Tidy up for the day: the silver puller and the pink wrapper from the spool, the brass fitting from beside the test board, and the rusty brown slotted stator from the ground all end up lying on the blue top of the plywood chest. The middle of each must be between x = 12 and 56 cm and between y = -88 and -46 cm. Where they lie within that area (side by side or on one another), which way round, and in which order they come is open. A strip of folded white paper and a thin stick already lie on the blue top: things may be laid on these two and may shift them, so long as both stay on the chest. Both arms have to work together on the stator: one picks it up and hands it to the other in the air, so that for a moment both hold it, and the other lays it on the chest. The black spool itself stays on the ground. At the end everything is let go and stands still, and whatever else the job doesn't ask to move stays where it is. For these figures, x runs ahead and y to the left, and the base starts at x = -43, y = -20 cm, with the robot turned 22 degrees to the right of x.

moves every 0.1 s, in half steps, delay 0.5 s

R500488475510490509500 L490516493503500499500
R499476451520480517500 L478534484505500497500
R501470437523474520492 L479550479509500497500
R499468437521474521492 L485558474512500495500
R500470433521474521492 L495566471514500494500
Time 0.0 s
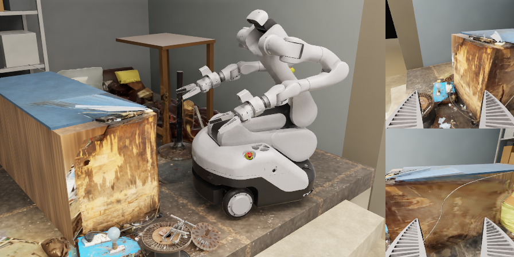C520 R483646790411535472470499595119e645601820 L526652667411538474472500596119e681597712

R500470433522474522500 L500566473514500494500
R500468433522474522493 L504566474514500494491
R500468433522474522495 L506566475514498494491
R500468433522474522494 L508566475514498494486
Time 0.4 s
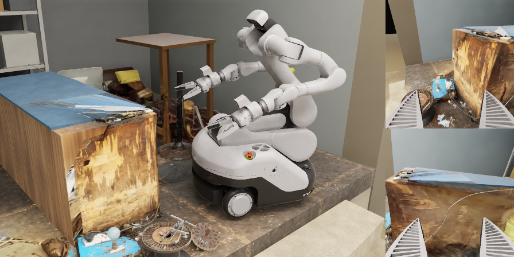C520 R483641780411528463457480588111e643602826 L523662663413542476471496596119e678604710

R500466433522474522500 L510566474514496494490
R500466435523474520493 L510566474513496494486
R499466437523474520495 L512564476513496494491
R497464438522474522494 L512564475513494494486
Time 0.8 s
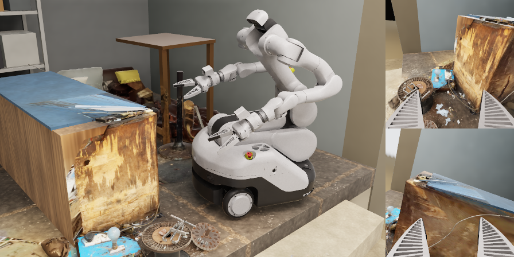C520 R483636769414523454448462577103e639606834 L524674658415548479470489595112e675611708

R497466438524476524500 L514564475513494494490
R496464440524476524493 L514564475513494494485
R499466437522474522495 L514566475513492494491
R499464439524474524494 L514566475513492494491
